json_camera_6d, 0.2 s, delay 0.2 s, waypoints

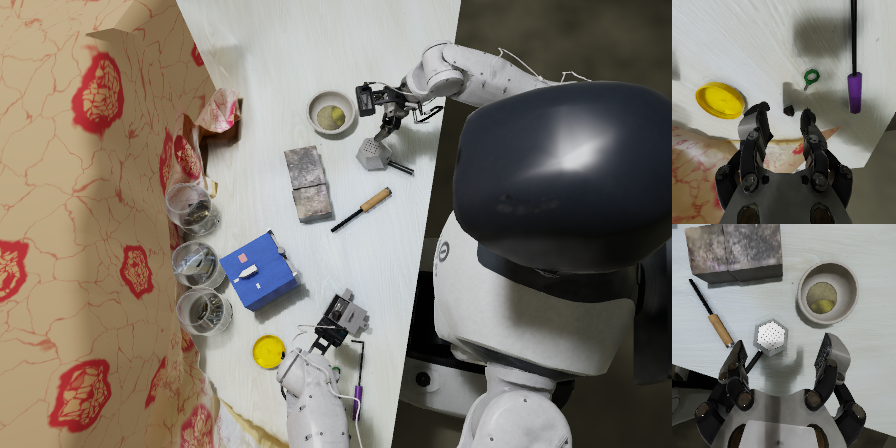R 94 -264 1181, -57 30 76, -15 -95 27, 100. L -52 351 1078, 0 27 96, 84 52 -15, 41. Camera 1206, 0 -27 -96
{"right": {"position": [0.094, -0.264, 1.181], "rotation": [-0.809, -0.036, -0.587, -0.151, -0.952, 0.266], "gripper": 0.100}, "left": {"position": [-0.052, 0.351, 1.078], "rotation": [0.537, -0.813, 0.226, 0.844, 0.516, -0.148], "gripper": 0.041}}

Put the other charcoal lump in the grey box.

{"right": {"position": [0.094, -0.264, 1.181], "rotation": [-0.806, -0.032, -0.591, -0.163, -0.948, 0.273], "gripper": 0.100}, "left": {"position": [-0.060, 0.371, 1.072], "rotation": [0.533, -0.813, 0.234, 0.846, 0.513, -0.146], "gripper": 0.041}}
